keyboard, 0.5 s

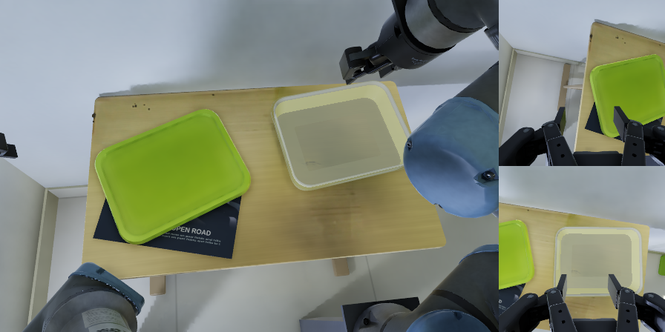R 210 443 356, -7 95 31, 97 -1 25, 53. L -374 522 229, 19 92 33, 93 -28 25, 61. Camera 753, 5 92 40, 100 -5 0

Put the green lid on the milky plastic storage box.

R> a96 f93 w21 k9 q7 l3 x33 L> d6 f129 s14 k6 q5 l14 x24
